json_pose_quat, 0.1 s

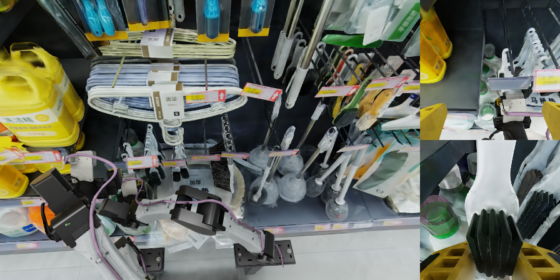R 268 240 351, 91 8 -42, 12 -99 5, 29. L 191 283 597, 84 3 -55, 4 -100 -1, 94. Camera -161 -26 1245, 57 -3 -82, -6 -100 0
{"right": {"position": [0.268, 0.240, 0.351], "rotation": [0.009, -0.839, -0.063, -0.541], "gripper": 0.029}, "left": {"position": [0.191, 0.283, 0.597], "rotation": [0.011, -0.880, -0.015, -0.475], "gripper": 0.094}}

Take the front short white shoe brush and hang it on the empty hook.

{"right": {"position": [0.241, 0.251, 0.369], "rotation": [0.073, -0.846, -0.108, -0.516], "gripper": 0.000}}
